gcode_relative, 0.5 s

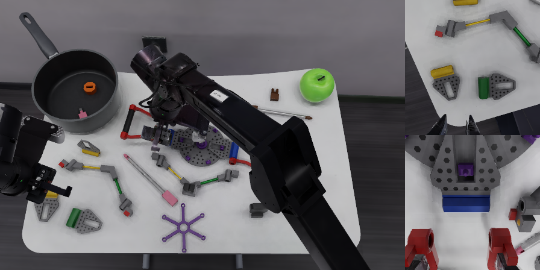R 407 74 51, 5 23 -97, -98 20 0, 52. L 242 269 154, 21 -7 -98, -34 -94 -1, 15. Camera 19 -13 841, 42 -2 -91, 0 -100 2

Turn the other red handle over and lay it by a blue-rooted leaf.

T1 G91 G1 X0.8 Y-0.1 Z-6.6 A0.0 B-0.2 C-0.1 S10.7
T2 G91 G1 X0.0 Y0.6 Z0.0 A0.0 B0.0 C0.0 S14.5
